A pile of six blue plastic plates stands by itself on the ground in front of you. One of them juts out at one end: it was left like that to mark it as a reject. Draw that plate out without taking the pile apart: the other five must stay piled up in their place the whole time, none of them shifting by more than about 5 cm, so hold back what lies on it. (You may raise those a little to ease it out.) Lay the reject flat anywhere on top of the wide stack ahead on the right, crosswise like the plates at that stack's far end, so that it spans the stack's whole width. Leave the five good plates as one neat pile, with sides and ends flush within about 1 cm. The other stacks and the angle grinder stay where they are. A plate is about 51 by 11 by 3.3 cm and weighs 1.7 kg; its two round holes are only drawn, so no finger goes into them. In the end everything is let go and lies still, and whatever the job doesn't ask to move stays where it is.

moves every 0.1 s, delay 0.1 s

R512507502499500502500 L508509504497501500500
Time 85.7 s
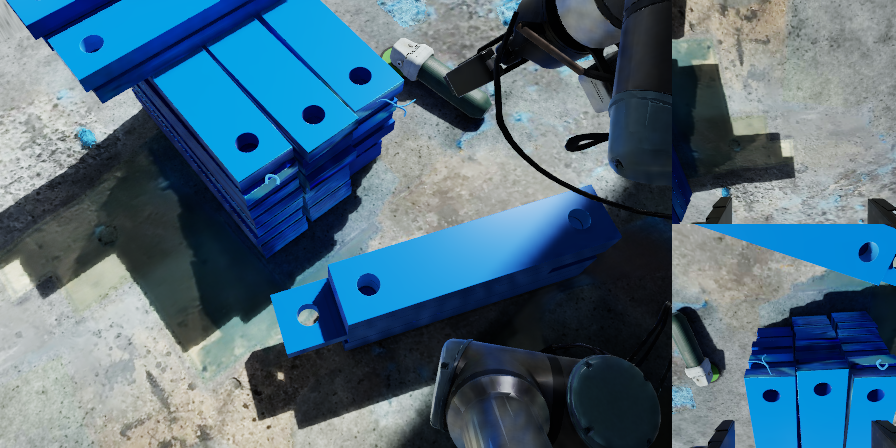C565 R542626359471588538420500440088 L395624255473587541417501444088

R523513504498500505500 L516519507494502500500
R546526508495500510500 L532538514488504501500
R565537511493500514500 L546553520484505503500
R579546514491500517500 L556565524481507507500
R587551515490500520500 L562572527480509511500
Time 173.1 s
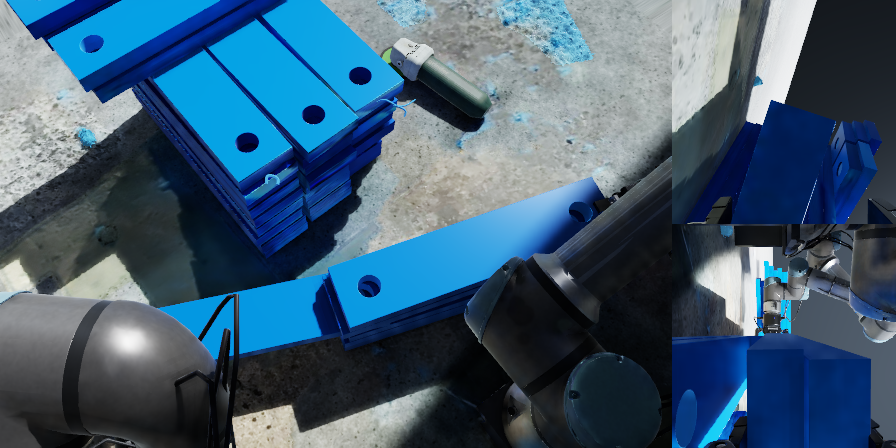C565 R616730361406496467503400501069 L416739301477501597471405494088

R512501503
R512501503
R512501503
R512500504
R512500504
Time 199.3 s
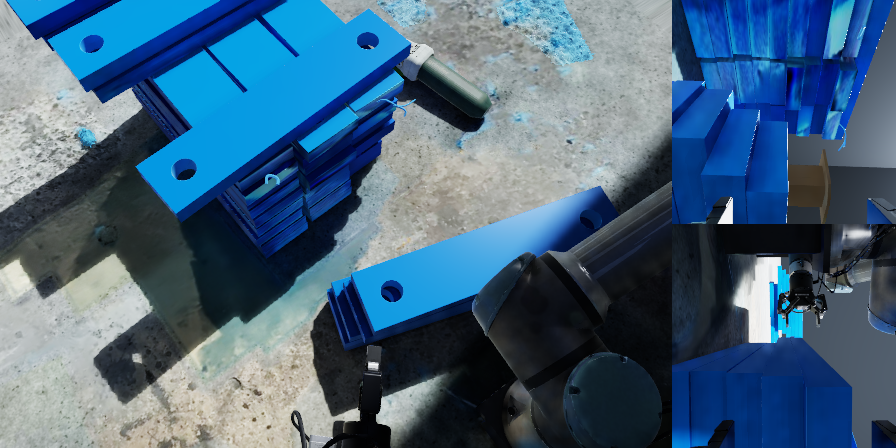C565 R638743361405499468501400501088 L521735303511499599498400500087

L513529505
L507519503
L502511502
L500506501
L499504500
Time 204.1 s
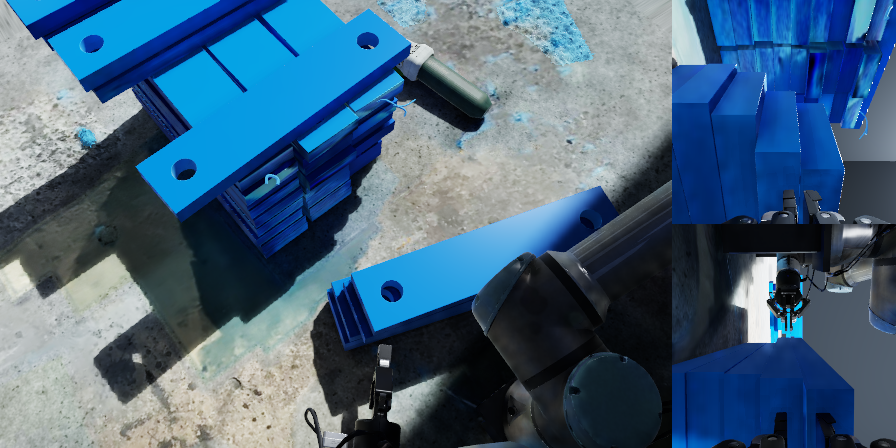C565 R636743360405499468501400501022 L524742304511500599500400500009

R492497497
R491497497
R491497497
R491497497
R491498497
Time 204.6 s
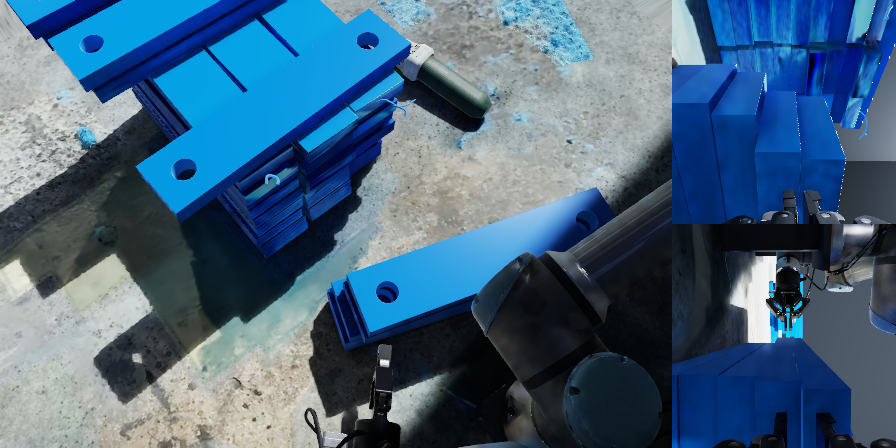C565 R634742360405499468501400501022 L524742304511500599500400500009

R492498497
R492498497
R492498497
R491497497
R491497497
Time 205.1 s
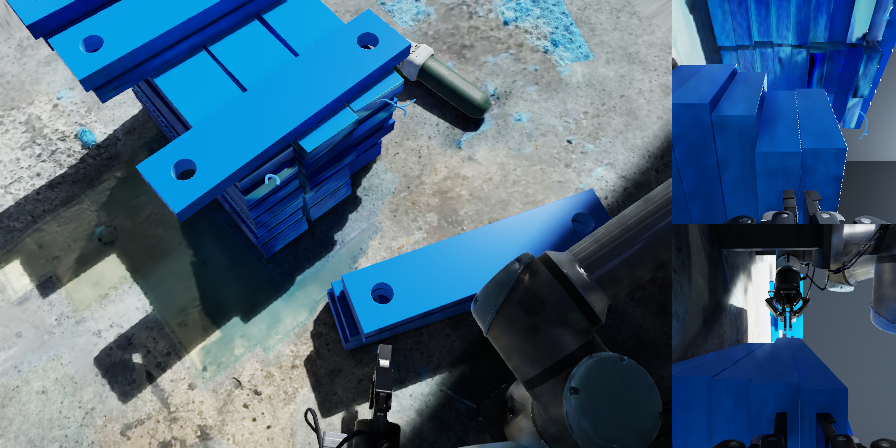C565 R631741359405500468500400500022 L524742304511500599500400500009

R490497497
R491497497
R491497497
R491497497
R490497497
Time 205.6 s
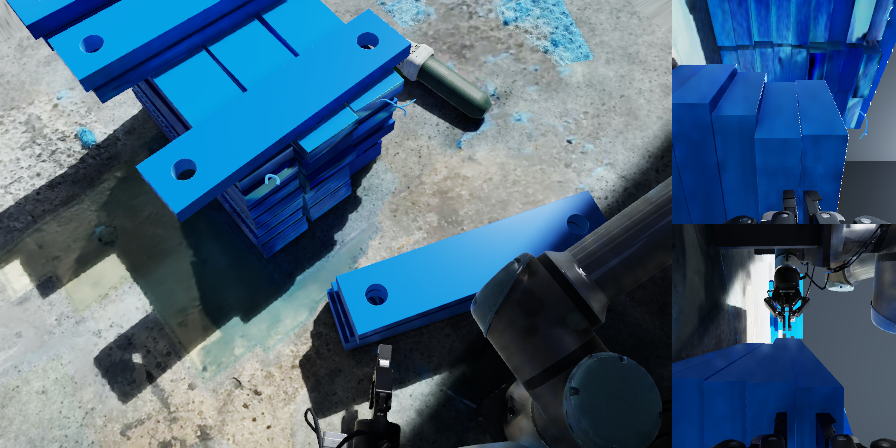C565 R629741358405500468500400500022 L524742304511500599500400500009

R490497497
R491498497
R492498497
R494499498
R496499499
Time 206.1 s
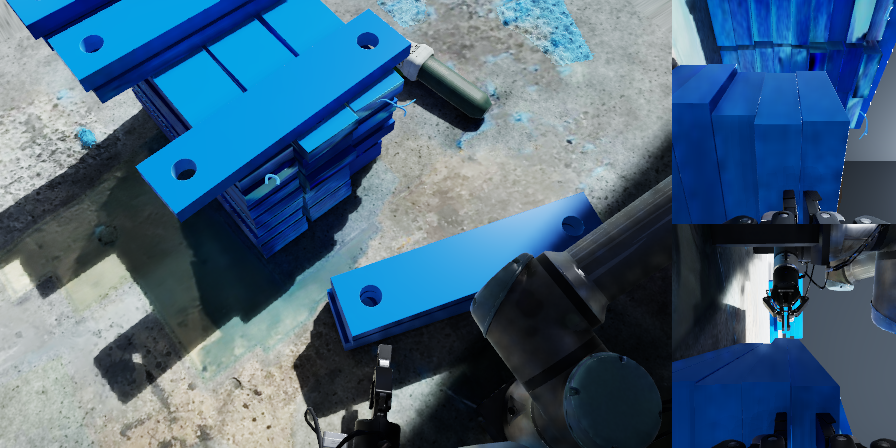C565 R627740357405500468500400500022 L524742304511500599500400500009

R497499499
R498499500
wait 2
L499500502
L498500504
L497500507
L497500510
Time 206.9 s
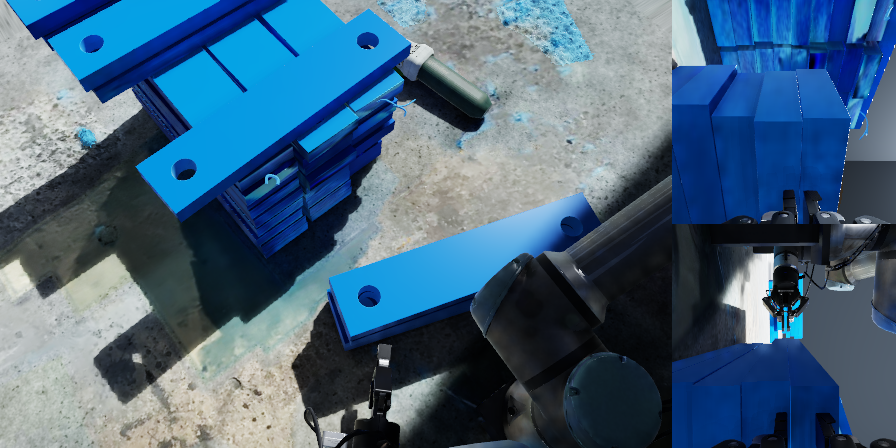C565 R626740357405500468500400500022 L524742305511500599500400500009

L497500511
L497499512
R501499501 L497498511
R502499501 L497497510
R503502501 L498497509
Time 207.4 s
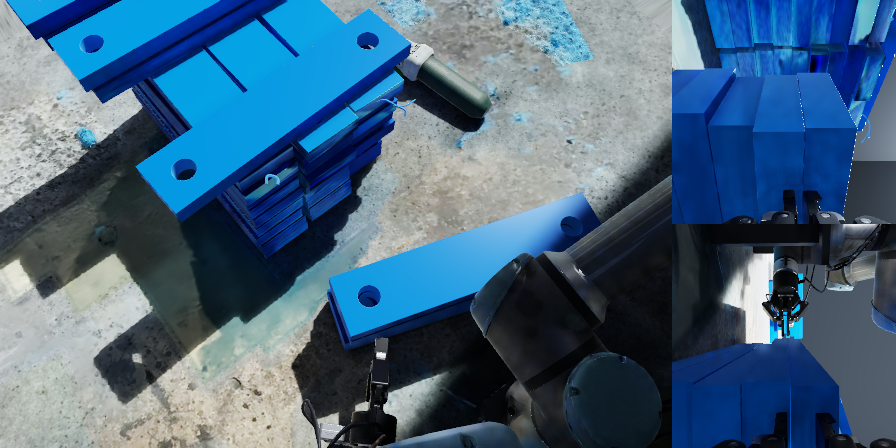C565 R626740357405499468500400500022 L523742308511500599501400500009

R503505501 L498497508
R503511501 L498497507
R502516500 L499496507
R502520500 L499496507
R501522500 L499496507
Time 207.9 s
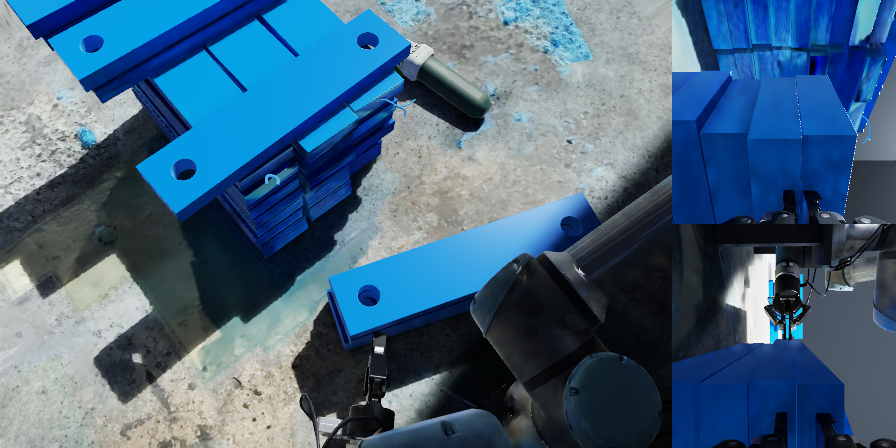C565 R627742357405499468501400501022 L522741310512501599501400500008

R501523500 L499497506
R501523500 L499497505
R501521500 L499497505
R500518500 L499498504
R500513500 L500498503
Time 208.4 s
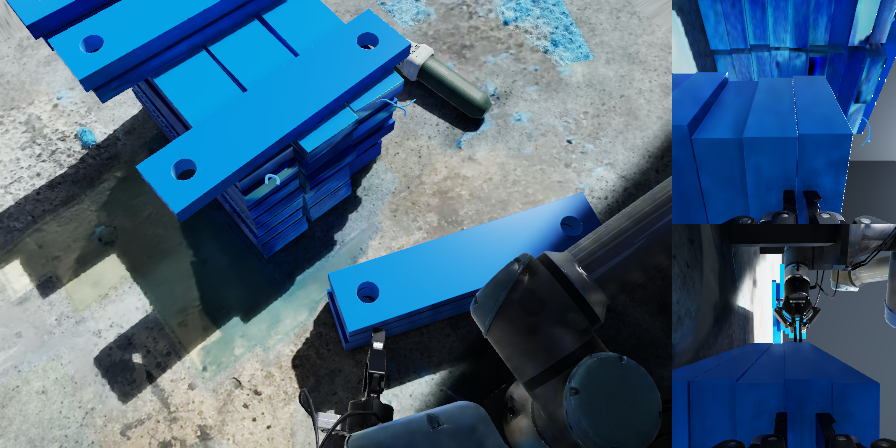C565 R627748358405499468501400501022 L521741311512501599501400500008

R500509500 L500498502
R499505499 L501498499
R499502499 L502499496
R498500499 L504499492
R497499498 L506499487
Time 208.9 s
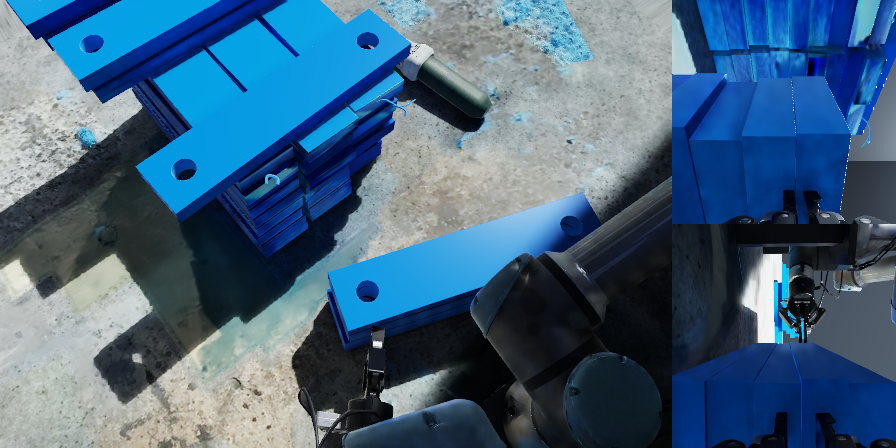C565 R627750357405499468500400500022 L521741311511500599501400500008

R496498498 L506499487
R496497498 L506499487
R496497498 L504500491
R495496498 L503500494
R495496498 L501500496
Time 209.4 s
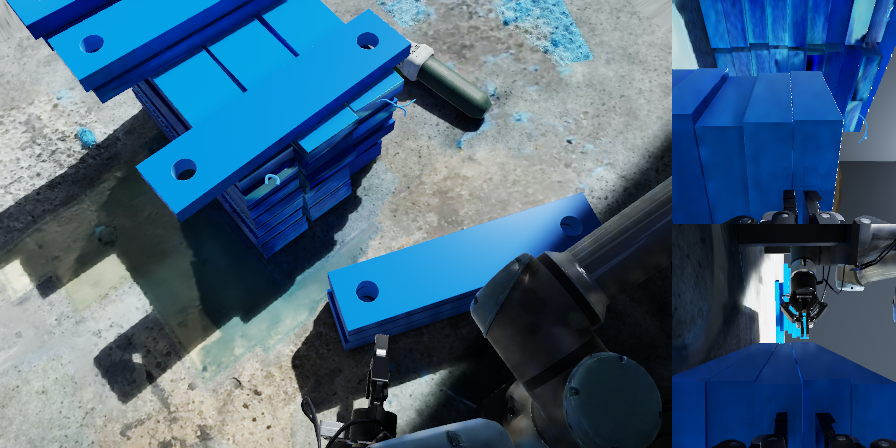C565 R626750357405500468500400500022 L523740308511500599500400500008

R500500500 L500500500
L500500500
hold
hold
hold
hold
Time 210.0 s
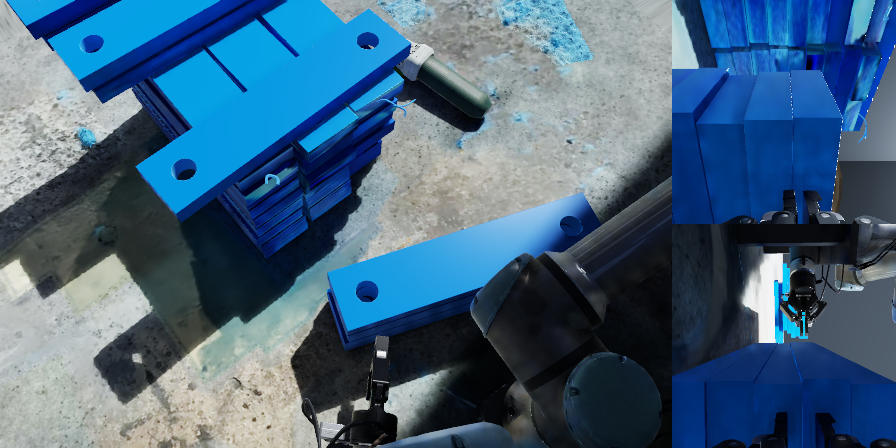C565 R626750357405499468500400500022 L523740307511500599500400500008

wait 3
R506499502 L499490495
R511499504 L497481489
R522494508 L493459483
R531489512 L490441479
R538476514 L486427481
R542463516 L484418483
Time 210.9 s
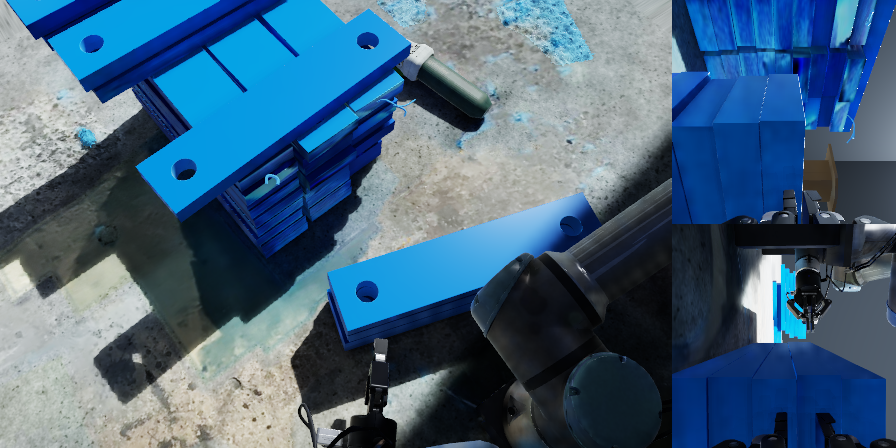C565 R632749359405499468501400501022 L521730304511500599500400500008

R539450514 L482414487
R536439513 L480411490
R529431510 L479410494
R523426508 L478410496
R517433505 L478410499
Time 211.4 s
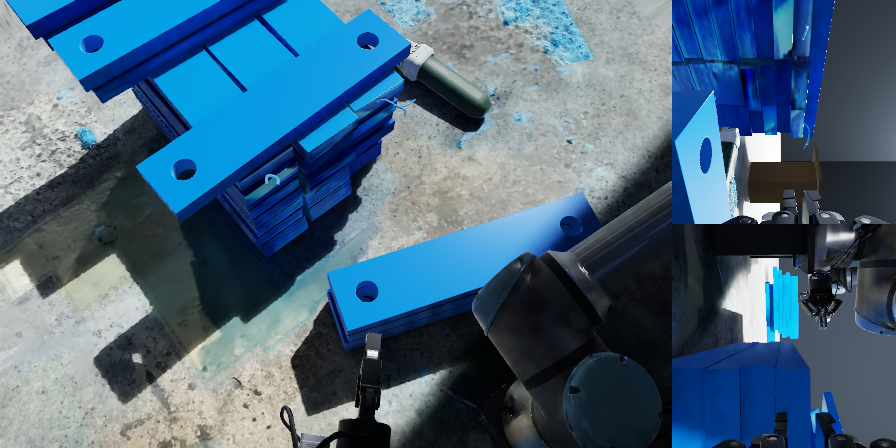C565 R642733363405498468501400501022 L516703301511500599500400500008

R512441504 L477409501
R508458502 L480420501
R505473501 L483430502
R503484500 L487452501
R502492500 L492469501
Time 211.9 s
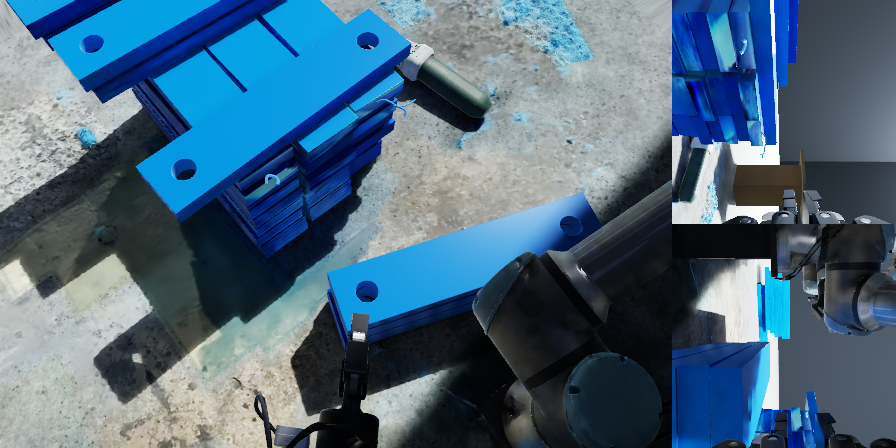C565 R645719364405498468501400501022 L510680301511500599500400500008

R502495500 L495483500
R502497500 L498492500
R502498500 L499496500
R502498500 L499498500
R502498500
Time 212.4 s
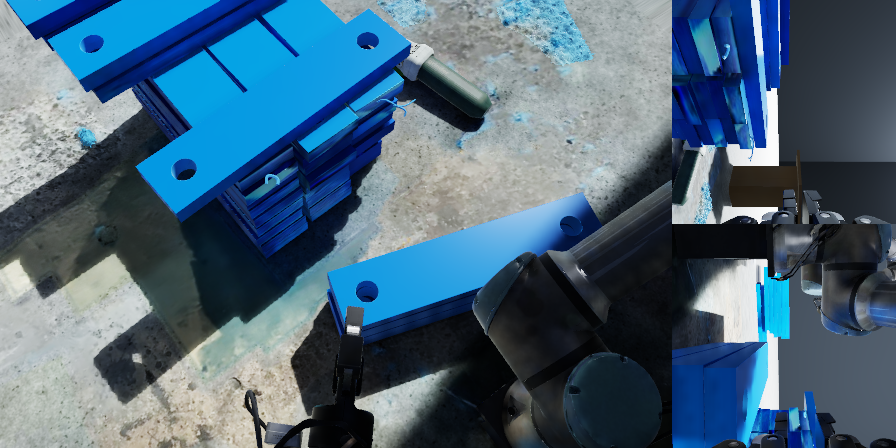C565 R645718364405499468501400501022 L509676301511500599500400500008

R501498500
hold
hold
hold
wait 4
R500500500500500499540 L500500500500500500540
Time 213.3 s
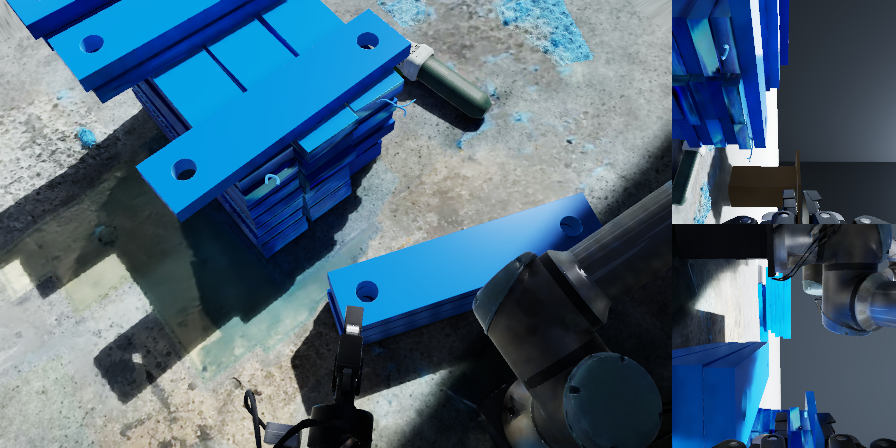C565 R645718364405499468501400501022 L509675301511500599500400500008

R500500500500500499540 L500500500500500500540
R500500500500500499540 L500500500500500500540
R500500500500500500540 L500500500500500500540
R500500500500500500540 L500500500500500500540
R500500500500500500540 L500500500500500500540
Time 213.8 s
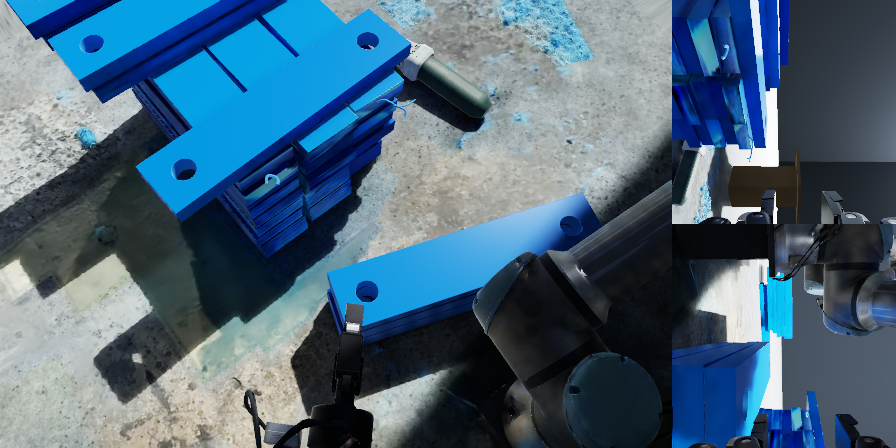C565 R645718364405500468500400500061 L509675301511500599500400500048

R500500500500500500527 L500500500500500500540
R500500500500500500526 L500500500500500500539
R500500500500500500517 L500500500500500500530
L500500500500500500517
hold
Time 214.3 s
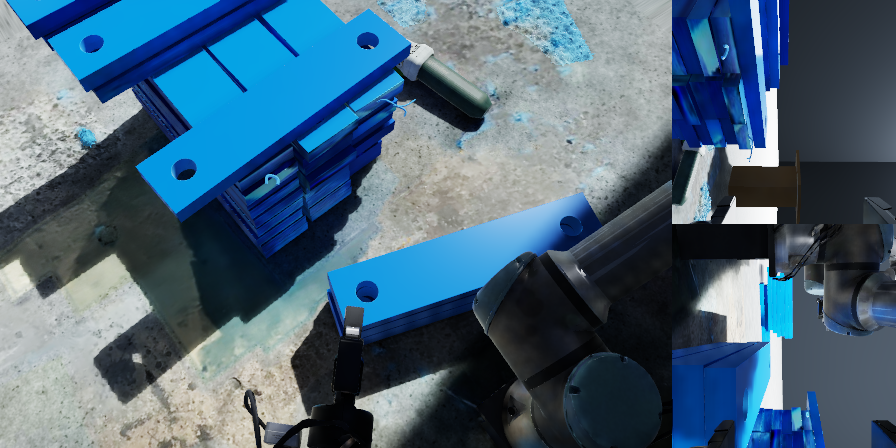C565 R645718364405500468500400500088 L509675301511500599500400500088

hold
hold
hold
hold
hold
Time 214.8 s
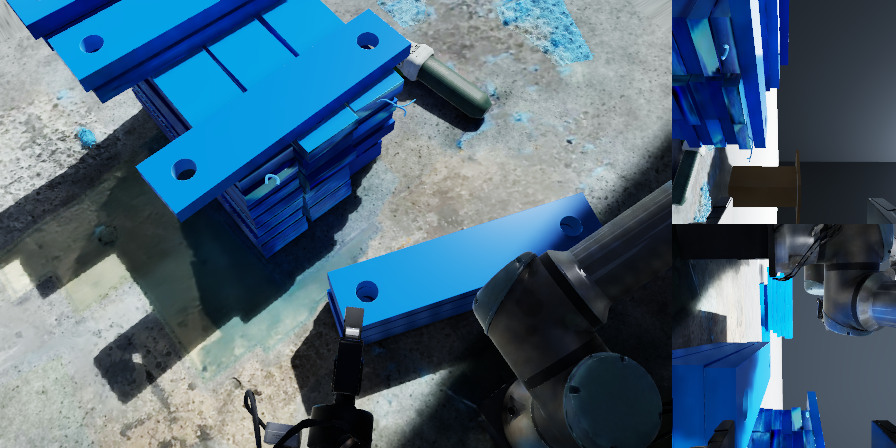C565 R645718364405500468500400500088 L509675301511500599500400500087

hold
hold
hold
hold
hold
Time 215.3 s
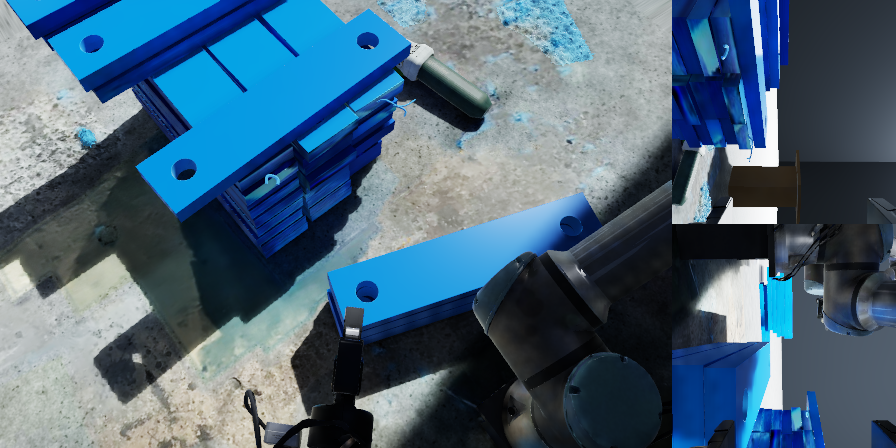C565 R645718364405500468500400500088 L509675301511500599500400500087

hold
hold
hold
hold
hold
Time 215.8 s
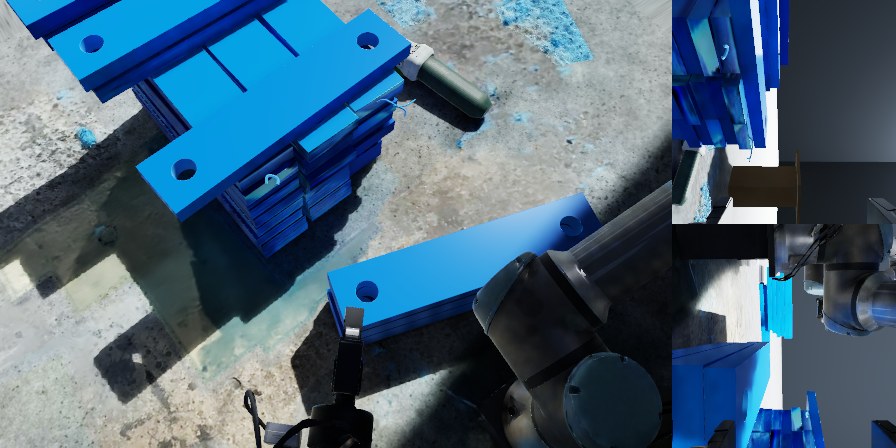C565 R645718364405500468500400501088 L509675301511500599500400500087

done
